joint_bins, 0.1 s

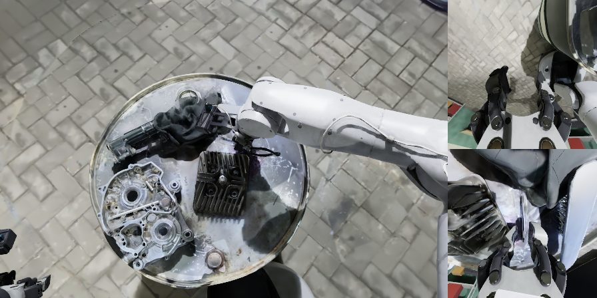R joints 14 -62 -23 -77 7 -1 63, 504 -128 22, 11 13 -99, 76 -65 0, 22. L joints 138 -4 -149 -126 7 22 -85, 319 396 133, 18 9 -98, -16 -98 -12, 53. Camera 277 -7 765, 28 -9 -96, -32 -95 -1

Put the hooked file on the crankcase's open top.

127 128 128 128 127 128 127 47 128 128 128 128 128 128 128 111
